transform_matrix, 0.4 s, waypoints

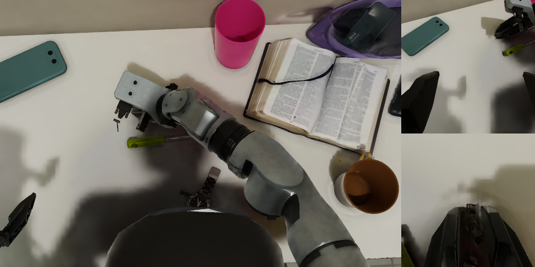R 325 129 11, 25 62 -74, 92 -38 -1, 18. L 153 281 189, 77 -30 -57, -34 -94 3, 82. Camera 112 9 721, 22 0 -98, 0 -100 0
right matrix: 0.292 0.924 0.245 0.325 0.684 -0.381 0.622 0.129 0.669 -0.014 -0.743 0.011; gripper: 0.018
left matrix: 0.544 -0.344 0.765 0.153 -0.175 -0.938 -0.298 0.281 0.821 0.028 -0.571 0.189; gripper: 0.082

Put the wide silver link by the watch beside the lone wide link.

right matrix: 0.293 0.923 0.249 0.323 0.688 -0.385 0.615 0.126 0.664 -0.009 -0.748 0.030
left matrix: 0.544 -0.344 0.765 0.153 -0.176 -0.938 -0.298 0.281 0.821 0.027 -0.571 0.189
